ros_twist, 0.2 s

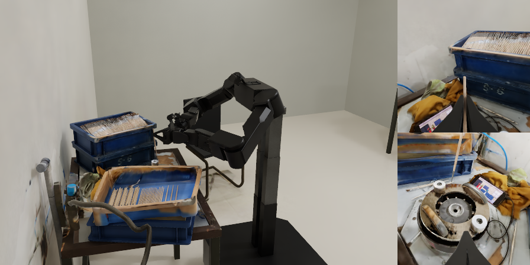R 539 -64 198, 68 63 -38, 71 -70 11, 0. L 637 58 279, 79 -60 -8, -61 -79 -9, 3. Base. Camera 934 1835 942, -26 -90 -34, -96 28 0

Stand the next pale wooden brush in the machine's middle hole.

right_twist: {linear: {x: -0.009, y: 0.017, z: -0.008}, angular: {x: 0.23, y: -0.07, z: -0.09}}
right_gripper: {position: 0.000}
left_twist: {linear: {x: 0.025, y: 0.008, z: -0.019}, angular: {x: -0.16, y: -0.11, z: 0.19}}
left_gripper: {position: 0.000}
cmd_vel: {linear: {x: 0.000, y: 0.000}, angular: {z: 0.00}}
